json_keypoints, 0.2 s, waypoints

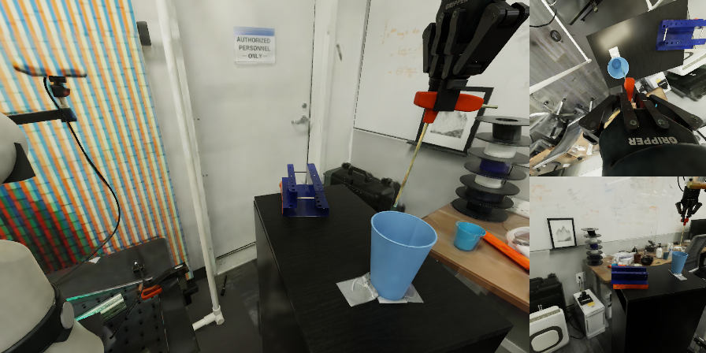R 547 -149 323, 1 -1 -100, 57 82 0, 16. Camera 210 -308 365, 42 80 -42, 88 -47 -3
{"arm": {"points": [545.1, -147.9, 443.2, 536.2, -163.6, 323.2, 557.2, -133.7, 323.3]}}

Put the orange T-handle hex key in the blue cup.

{"arm": {"points": [551.1, -169.7, 443.3, 545.4, -177.9, 323.3, 556.4, -161.2, 323.3]}}
